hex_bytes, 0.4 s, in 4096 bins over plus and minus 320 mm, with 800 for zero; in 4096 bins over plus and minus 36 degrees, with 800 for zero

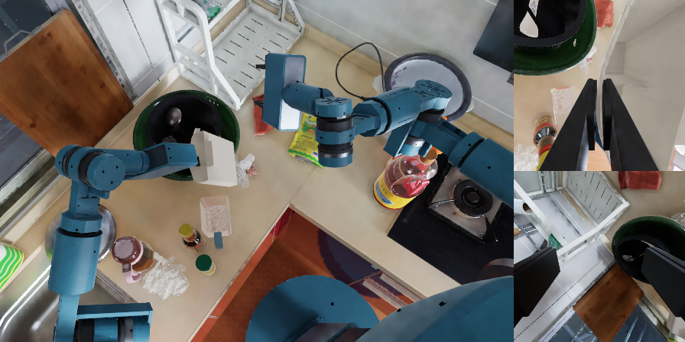R 10 689 495, -37 68 63, -5 66 -75, 72. L -149 782 345, 50 79 35, 84 -54 2, 4. Camera 1074, 0 92 38, 100 0 0

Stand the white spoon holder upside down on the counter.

6C492B7F85D04358DF001800800800800800800FFF
